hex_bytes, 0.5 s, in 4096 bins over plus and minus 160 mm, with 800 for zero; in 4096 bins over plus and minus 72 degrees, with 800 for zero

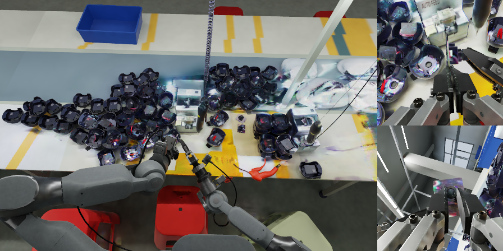R -28 964 462, -53 -27 80, 5 94 34, 15. L -62 950 446, 18 71 68, 95 5 -31, 2. Camera 1148, 0 87 49, 100 0 0

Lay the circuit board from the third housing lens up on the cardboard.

8538607F0800800800FCD7FB7F179F800800800D60
